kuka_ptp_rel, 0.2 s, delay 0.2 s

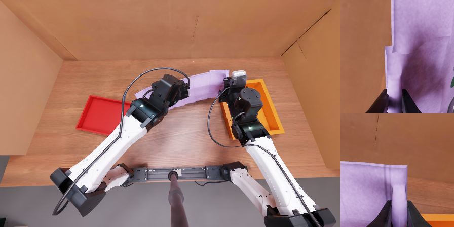R joints 10 62 45 2 10 -8, 379 -218 302, 97 -2 -26, 3 -98 18, 11. L joints -39 85 79 -36 -25 52, 364 44 291, 79 -10 -61, -61 -22 -76, 11. Camera 63 32 796, 33 -1 -94, -2 -100 0

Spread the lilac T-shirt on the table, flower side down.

R: PTP_REL {A1 -0.16, A2 6.89, A3 10.18, A4 -0.78, A5 -0.41, A6 -2.54}
R: GRIP(0.0)
L: PTP_REL {A1 2.75, A2 3.82, A3 4.88, A4 4.43, A5 0.87, A6 1.94}
L: GRIP(0.0)
